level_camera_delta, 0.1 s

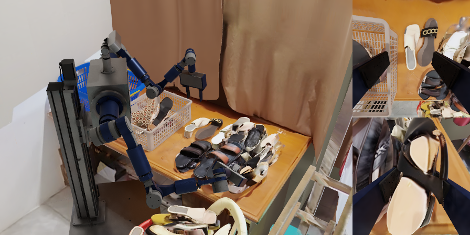R 306 1218 1261, 42 67 61, 75 13 -65, 54. L 113 1078 1794, 12 99 9, 85 -6 -52, 78. Camera 1312, 0 56 83, 100 0 0

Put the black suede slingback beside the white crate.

R504488496503501498460 L500500500500500500499
